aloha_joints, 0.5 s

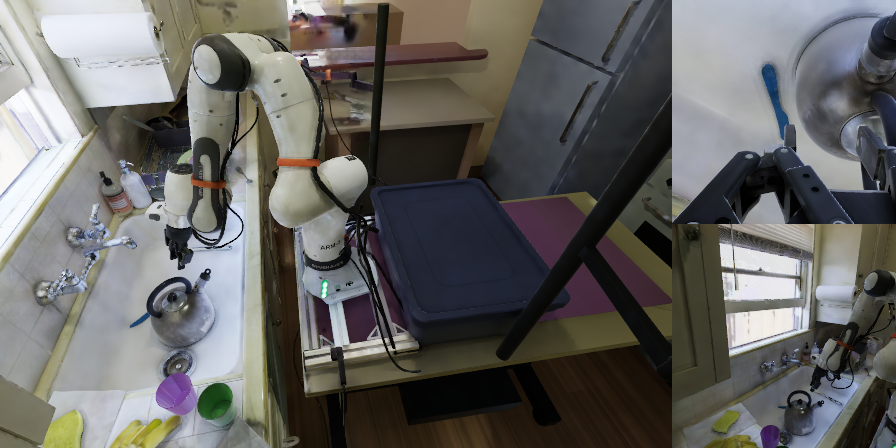R joints -59 28 28 -147 -32 187 -42, 465 -142 37, 32 12 -94, -59 80 -10, 50. Camera 49 618 865, -10 -72 -69, -99 14 0
[-1.038, 0.495, 0.497, -2.570, -0.555, 3.259, -0.728, 0.56]

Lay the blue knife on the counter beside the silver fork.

[-1.177, 0.903, 0.639, -2.188, -0.578, 3.002, -0.954, 0.56]
